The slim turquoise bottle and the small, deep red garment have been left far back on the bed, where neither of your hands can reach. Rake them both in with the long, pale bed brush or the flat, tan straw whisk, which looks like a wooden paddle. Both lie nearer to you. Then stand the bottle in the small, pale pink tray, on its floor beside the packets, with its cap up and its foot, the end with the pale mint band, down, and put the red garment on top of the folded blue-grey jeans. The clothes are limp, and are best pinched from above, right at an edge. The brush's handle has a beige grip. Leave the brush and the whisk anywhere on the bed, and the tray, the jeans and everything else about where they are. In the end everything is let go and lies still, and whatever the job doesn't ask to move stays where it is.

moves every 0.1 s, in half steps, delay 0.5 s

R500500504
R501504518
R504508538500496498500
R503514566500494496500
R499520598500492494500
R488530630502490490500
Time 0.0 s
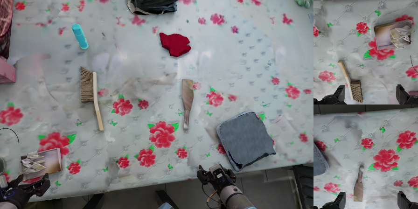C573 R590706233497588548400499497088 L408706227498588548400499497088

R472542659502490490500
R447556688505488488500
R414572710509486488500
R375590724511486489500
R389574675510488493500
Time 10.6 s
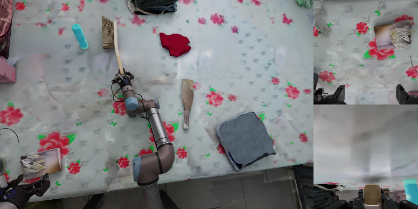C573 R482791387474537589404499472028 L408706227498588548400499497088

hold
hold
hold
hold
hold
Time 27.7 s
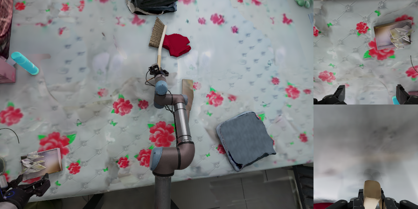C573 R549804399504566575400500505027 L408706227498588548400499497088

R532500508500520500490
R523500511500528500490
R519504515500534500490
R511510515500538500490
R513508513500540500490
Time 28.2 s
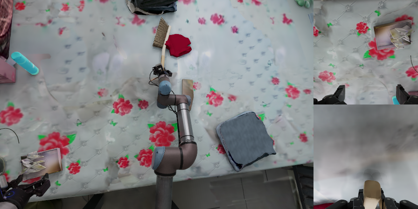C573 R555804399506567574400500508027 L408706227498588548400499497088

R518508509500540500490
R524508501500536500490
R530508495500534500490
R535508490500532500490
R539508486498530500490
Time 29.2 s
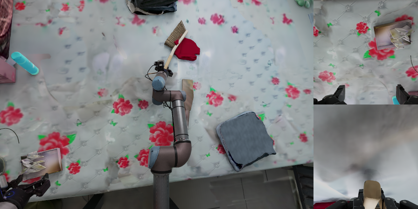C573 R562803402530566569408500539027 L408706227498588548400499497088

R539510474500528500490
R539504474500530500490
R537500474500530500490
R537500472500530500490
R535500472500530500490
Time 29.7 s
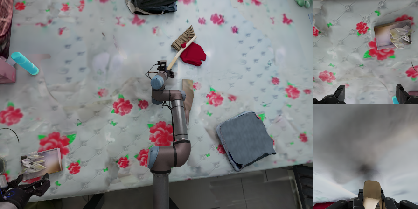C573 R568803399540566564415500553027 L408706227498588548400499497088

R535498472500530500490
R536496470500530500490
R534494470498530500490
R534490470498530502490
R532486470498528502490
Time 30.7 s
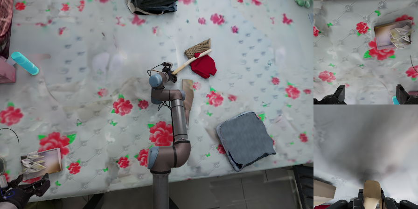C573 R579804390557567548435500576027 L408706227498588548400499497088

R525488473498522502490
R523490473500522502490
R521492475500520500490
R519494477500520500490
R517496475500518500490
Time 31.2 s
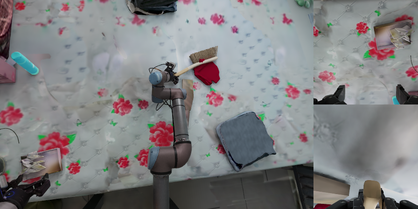C573 R582802386561569539447500585027 L408706227498588548400499497088

R515498477500518500490
R515498477500516500490
R513500479500516500490
R513500481500514500490
R511500481500514500490
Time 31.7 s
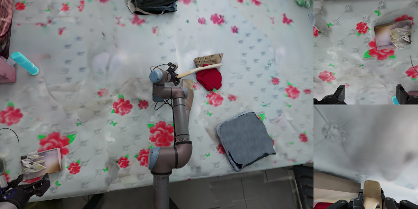C573 R585800382565569531456500590027 L408706227498588548400499497088

R511500483500512500490
R511500485500512500490
R511502485500510500490
R509502486500510500490
R509502488500508500490
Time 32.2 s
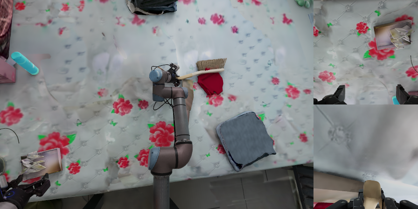C573 R587800378567569526464500593027 L408706227498588548400499497088

R509502488500506500490
R506502490500506500490
R506502490500506500490
R506504490498506500490
R506504490498506498490
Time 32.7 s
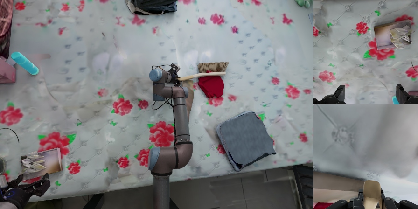C573 R588800376568570522469500595027 L408706227498588548400499497088

R506504490498506498490
R506504490500506498490
R506506490500506500490
R506508490500506500490
R504506490500506500490
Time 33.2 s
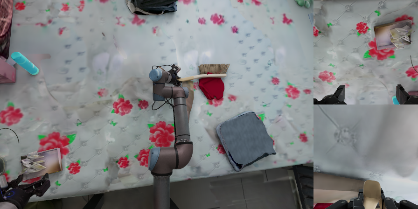C573 R588800375569570520472500596027 L408706227498588548400499497088

R504504490
R504504492
R504504494
R504504496
R504504498
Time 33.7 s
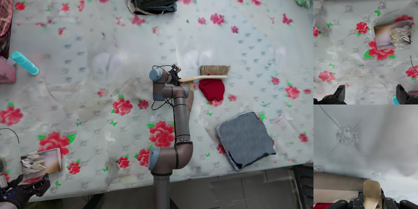C573 R589800374570569518474500597027 L408706227498588548400499497088

R504504498
R502502498
R502502498
hold
hold
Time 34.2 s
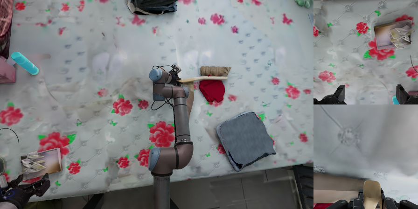C573 R589800373570569518476500597027 L408706227498588548400499497088

hold
hold
R496500510500494500490
R491500520500488500490
R489502529500482500490
R484504537500476498490
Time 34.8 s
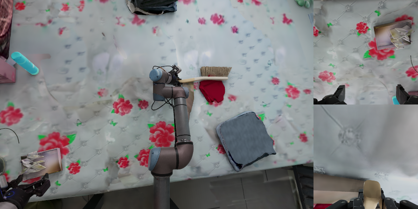C573 R589800373570569517476500597027 L408706227498588548400499497088

R482506539500474498490
R480504541502472498490
R478506541502472498490
R478506541502472498490
R478512537502474498490
R478514535502476496490
R478516531502478496490
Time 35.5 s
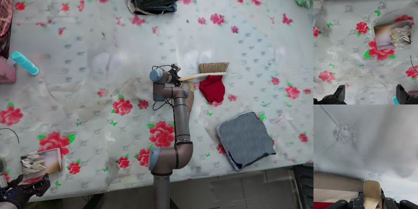C573 R588800376569569523468501595027 L408706227498588548400499497088

R477518529502478496490
R477520527502478496490
R477520525502480496490
R477522525502480496490
R477524525502480496490
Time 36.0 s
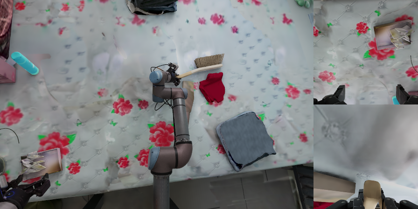C573 R586801382565568533455500589027 L408706227498588548400499497088

R477522523502480496490
R479520523504482496490
R483514517504486496539
R487512511502490498539
R490510505502494498539
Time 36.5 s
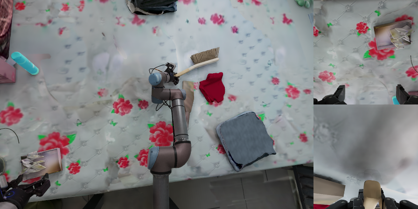C573 R583803386563566540446500584027 L408706227498588548400499497088

R492508504500496498539
R494506502500498500538
R494506502500500500521
R494492500500500500510
R494480498
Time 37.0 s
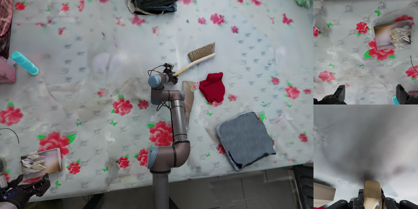C573 R581805389561565546439500579028 L408706227498588548400499497088

R494470496500500500509
R494460496500500500509
R494450496500500500511
R494450496500500500509
R494450494500500500511
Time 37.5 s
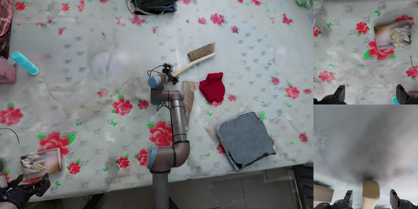C573 R580806389560564547438500579066 L408706227498588548400499497088

R494450494500500500509
R494450494500500500511
R494448494502500500509
R496458496502502500507
R498468498
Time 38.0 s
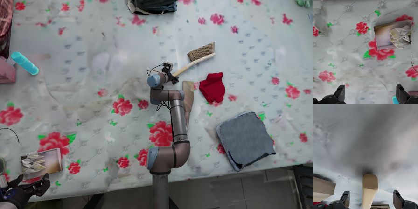C573 R579802389560565547438501579076 L408706227498588548400499497088

R500478498
R500486498
R500486500
R500488500
R500490500
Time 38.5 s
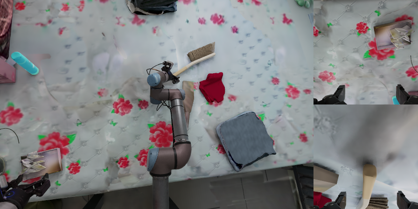C573 R578795388560564547438500579087 L408706227498588548400499497088

R500492500
R500496500
hold
hold
hold
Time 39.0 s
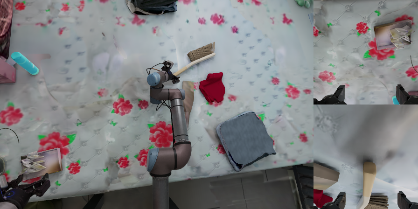C573 R578794388560564547439500579088 L408706227498588548400499497088

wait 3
R534480500494494502500
R605432491484480509500
R673382475475468515500
R688366463475464517500
R650390465481470513500
R597426473488480507500
R553458483494488504500
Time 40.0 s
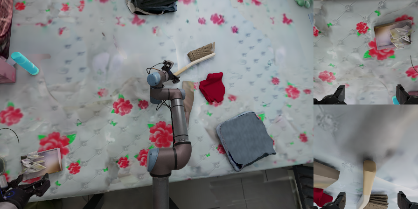C573 R579793388560565547438500579088 L408706227498588548400499497088

R526478491498494502500
R514488497
R508494498
R504496500
hold
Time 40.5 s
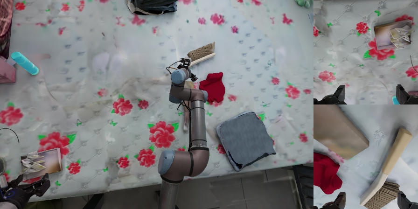C573 R601777384548573547427504568088 L408706227498588548400499497088

hold
hold
hold
R510504498498500500500
R538514494490494502500
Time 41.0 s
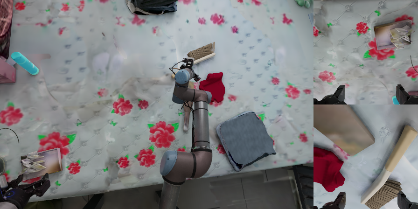C573 R604775383547574548426504567088 L408706227498588548400499497088

R583530484480486503500
R636546471470476507500
R681558453459468510500
R715564435455460516500
R739564414455454520500
R688548429467462518500
R688544417471460521500
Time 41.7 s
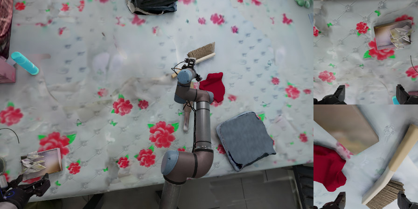C573 R608776382545576547424506565088 L408706227498588548400499497088

R685542407475460523500
R687540395477458527500
R680532393481460527500
R655524402487464525500
R616516422491474520500
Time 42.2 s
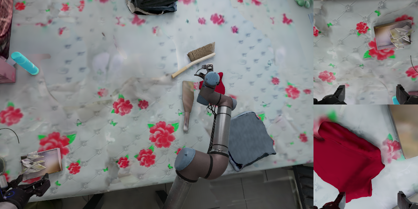C573 R638785373531588537412512547088 L408706227498588548400499497088

R577508448495482514500
R544504468498490508500
R523500483500494504500
R510500493
R504498496
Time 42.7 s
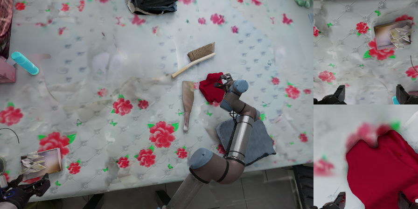C573 R665791359513594530404504527088 L408706227498588548400499497088

hold
hold
hold
hold
hold
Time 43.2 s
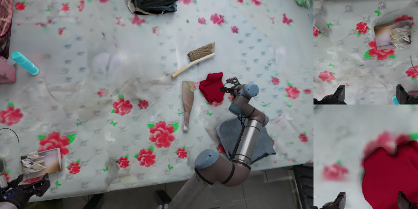C573 R672792354507595530402500521088 L408706227498588548400499497088

R502510502500500500492
R504518502500498500492
R504528504500496500485
R506538504500496500485
R506544504500494500480
R508544504500494500485
R508546502500494500480
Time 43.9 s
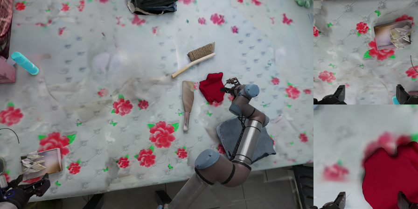C573 R672791354506595530402500521088 L408706227498588548400499497088

R508546502498494500484
R506544502498496500485
R504542502498496500489
R504536502500498500493
R502534502
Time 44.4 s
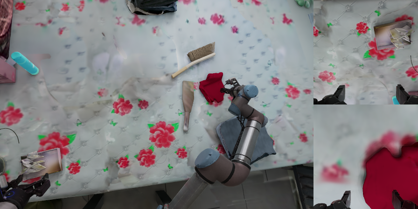C573 R673796355506595531402500518071 L408706227498588548400499497088

R502532500
R500534500
R500528500
R500520500
R500516498498500502460
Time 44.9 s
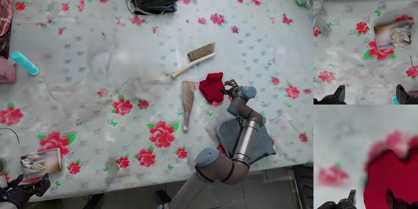C573 R674801355505595531401500516054 L408706227498588548400499497088

R500512498498500502460
R500510498498500502460
R500508500
R498506500500500500460
R500506500500500500471
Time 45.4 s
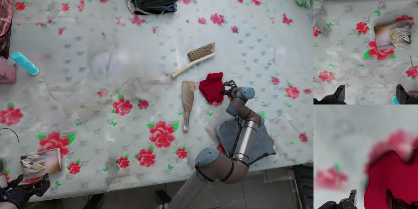C573 R674804355505595531401500516053 L408706227498588548400499497088

R498506498500500500486
R498504500500500500488
R498504498500500500490
R498502498500500500490
R496492500500500500490
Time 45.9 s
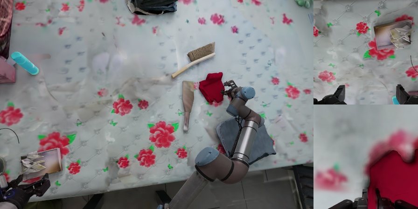C573 R674804355505595531401500516014 L408706227498588548400499497088

R494482500
R494472500
R492464502
R492456504
R494450504
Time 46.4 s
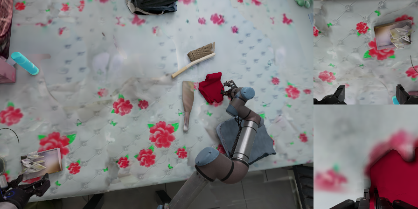C573 R674805355505595531401500516010 L408706227498588548400499497088

R494448506
R494448504
R494456504
R496464504
R498472504
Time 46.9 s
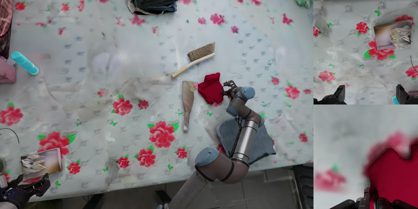C573 R673803355504595530401500516009 L408706227498588548400499497088

R500478504
R500482504
R500482504
R500484502
R500488502
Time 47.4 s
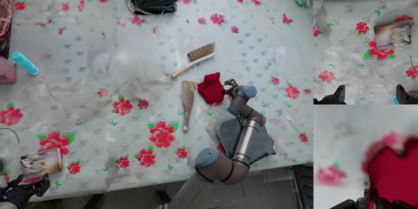C573 R673799355504595530401500516009 L408706227498588548400499497088

R500494500
hold
hold
R500504500
R500504500
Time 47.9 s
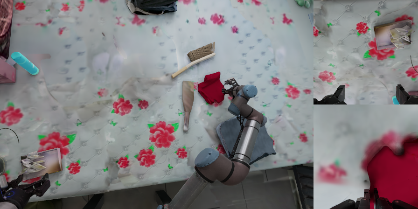C573 R672797355505595530401500516009 L408706227498588548400499497088

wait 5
R500504500
R500504500
R502476498
R504408494
R505316482
R500222466
R500252468
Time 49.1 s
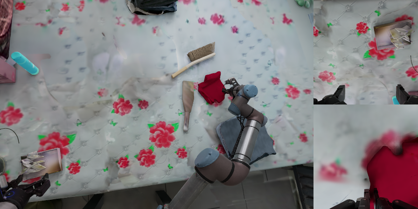C573 R673796355505595531401500516009 L408706227498588548400499497088

R490224449
R490296459
R483290447
R482320451
R486364461
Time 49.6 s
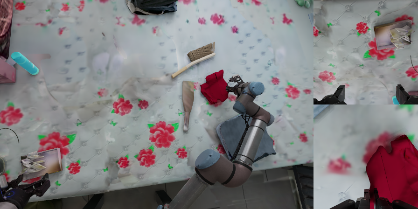C573 R673779354505595530401500516009 L408706227498588548400499497088

R491408474
R495446484
R498468492
R500480496
R500486498
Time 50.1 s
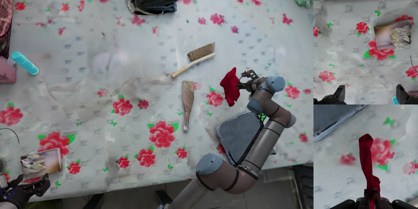C573 R671747347505595530401500516009 L408706227498588548400499497088

R500492498
hold
hold
R500506502
R500508502
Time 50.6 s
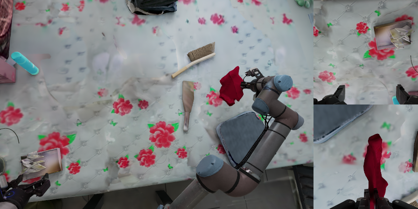C573 R670739345505595530401500516009 L408706227498588548400499497088

R500506502
R500506502
hold
R502500496
R509494482
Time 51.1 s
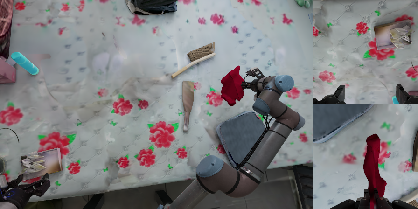C573 R670737344505595531401500516009 L408706227498588548400499497088

R518486461
R527472431
R535460402
R536460372
R534460345
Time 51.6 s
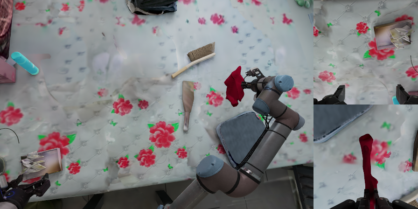C573 R670738345505595531401500516009 L408706227498588548400499497088

R525464323
R514472306
R498484296
R484496291
R472506296
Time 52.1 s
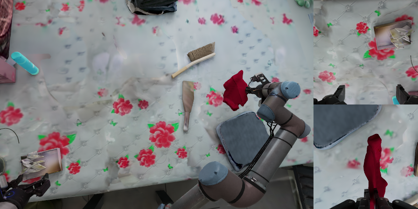C573 R674735334505595530401500516009 L408706227498588548400499497088

R463516310
R460520332
R461522362
R469518398
R479512433
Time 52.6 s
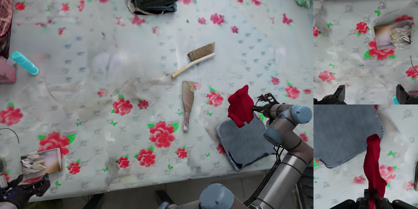C573 R676731305505595530401500516009 L408706227498588548400499497088

R488506461
R493502480
R496500490
R498498496
hold
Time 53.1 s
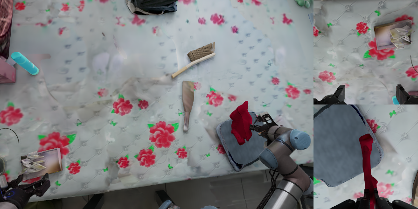C573 R671734282505595531401500516009 L408706227498588548400499497088

hold
hold
hold
R530520503
R602574507
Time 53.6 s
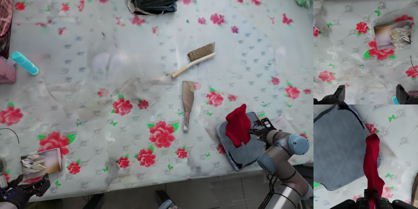C573 R670735278505595531401500516009 L408706227498588548400499497088

R698654502
R684646501
R747712480
R689668479
R726720455
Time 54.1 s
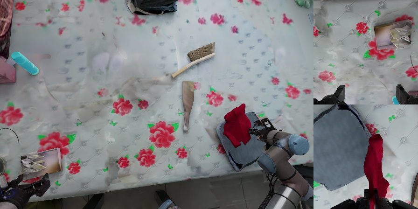C573 R670735278505595531401500516009 L408706227498588548400499497088

R670670460
R683698443
R632648454
R614636456
R576594468
